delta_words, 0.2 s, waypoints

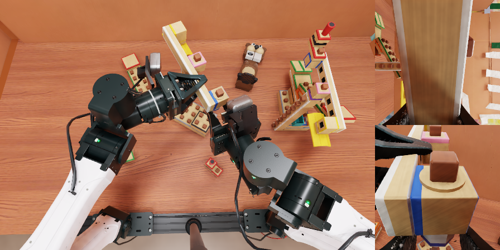R 66 443 199, -39 22 89, 92 1 40, 34. L 26 409 242, 89 5 45, 5 -100 0, 31. Camera 796, 0 94 34, 100 0 0

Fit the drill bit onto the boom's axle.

R down 1 near 2 tipaway 0 close 1 L up 7 near 2 tipaway 1 cw 1 tipright 1 close 31
